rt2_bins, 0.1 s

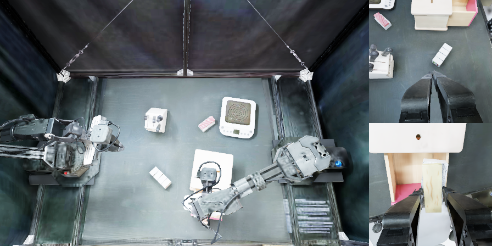R -180 -85 157, 11 -25 -96, -11 -96 24, 24. L -3 220 268, -7 -70 -71, -100 9 0, 0. Camera -214 21 1057, 35 -1 -94, -1 -100 1

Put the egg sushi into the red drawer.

0 128 127 115 128 128 128 255 128 128 128 128 128 128 255
